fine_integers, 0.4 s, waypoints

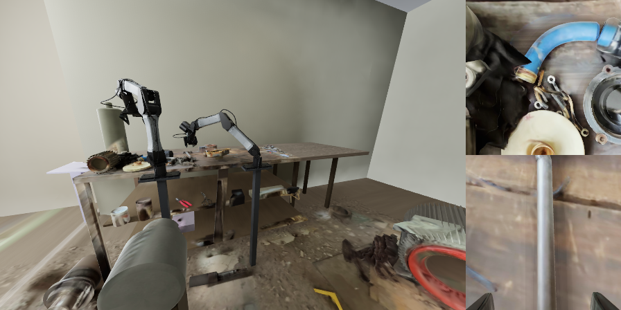R 385 149 484, 70 15 -70, 22 -98 0, 51. L 279 483 679, 49 1 -87, 0 -100 -1, 98. Camera -824 115 676, 93 -28 -23, -28 -96 0
38528,14896,48437,-28069,-3105,-11801,5074,27911,48267,67921,-30295,15,-7993,9820

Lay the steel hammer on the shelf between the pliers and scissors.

41667,15636,43637,-28127,-3410,-11648,5036,27920,48266,67955,-30285,11,-8015,9820
